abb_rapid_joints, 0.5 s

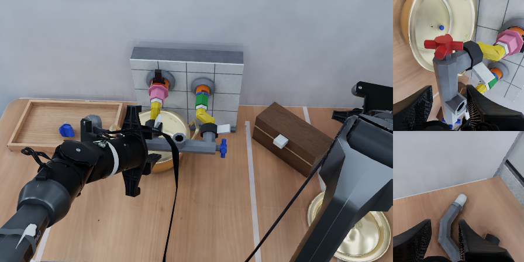R joints -39 119 -74 71 11 -83, 465 -419 57, 70 -24 -67, -30 -95 3, 33. L joints 0 62 -28 -62 29 -30, 284 70 153, 69 -39 -61, 66 1 75, 41. Camera -133 -41 702, 64 4 -77, 6 -100 0
T_ROB_R: MoveAbsJ [-38.8,119.1,-73.5,70.6,11.5,-82.8], vmax, fine, tool0;
T_ROB_R: g_MoveTo 32.6;
T_ROB_L: MoveAbsJ [-0.5,62.3,-28.4,-62.1,28.7,-30.1], vmax, fine, tool0;
T_ROB_L: g_MoveTo 41.0;

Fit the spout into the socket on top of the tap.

T_ROB_R: MoveAbsJ [-38.0,125.3,-75.4,87.0,10.5,-99.3], vmax, fine, tool0;
T_ROB_R: g_MoveTo 33.1;
T_ROB_L: g_MoveTo 42.3;
